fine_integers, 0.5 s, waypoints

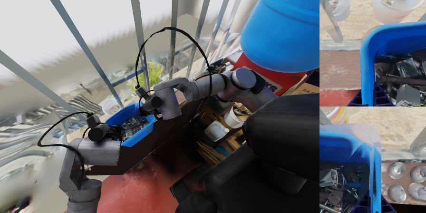R 472 152 171, 55 17 -82, 21 -98 -6, 7. L 439 361 169, 56 -1 -83, 11 -99 8, 7. Camera 157 239 733, 44 -26 -86, -51 -86 -1
47189,15156,17135,-28699,-2709,-8918,690,43851,36082,16862,29494,1942,9084,687

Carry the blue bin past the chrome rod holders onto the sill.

47871,11012,25838,-28552,-2517,-9247,0,44575,32042,25596,29427,1845,9621,0
